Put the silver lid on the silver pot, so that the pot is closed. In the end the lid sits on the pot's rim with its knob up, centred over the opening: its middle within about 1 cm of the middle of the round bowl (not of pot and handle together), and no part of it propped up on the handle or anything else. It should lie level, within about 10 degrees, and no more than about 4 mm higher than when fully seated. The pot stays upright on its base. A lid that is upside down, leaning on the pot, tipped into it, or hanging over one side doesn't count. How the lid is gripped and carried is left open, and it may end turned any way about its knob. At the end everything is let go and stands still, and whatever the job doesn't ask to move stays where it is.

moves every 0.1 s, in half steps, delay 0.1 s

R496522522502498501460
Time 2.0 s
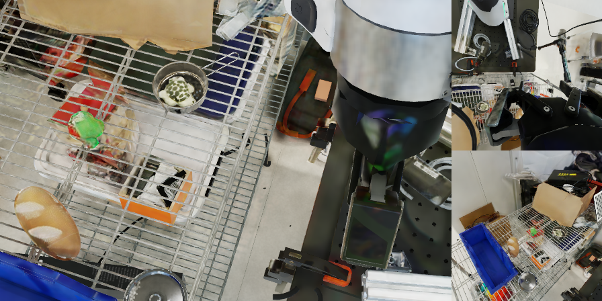C564 R532613289505595469474471408089e646525300

R491542543504496501460
R489544544506496502460
R484556555506496502460
R479562562508494503469
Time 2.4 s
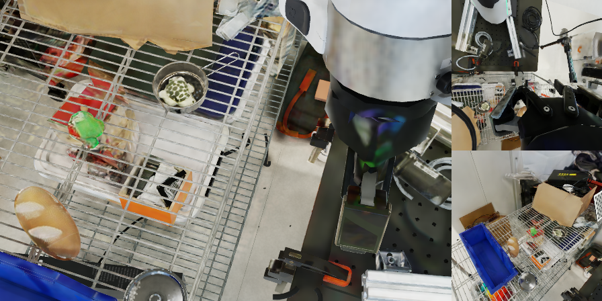C564 R531618293506595471475473407059e643524301

R475570571508494503478
R480560560506494502487
R476564559506494502500
R470568557508494503500
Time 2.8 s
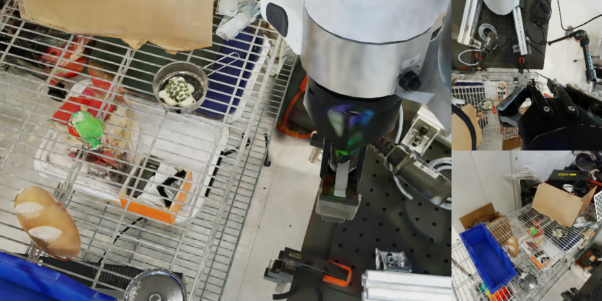C564 R528627300505596473478475406037e637522302

R466574559510492503500
R470562550509494502500
R465566547509492502500
R459570545510492503500
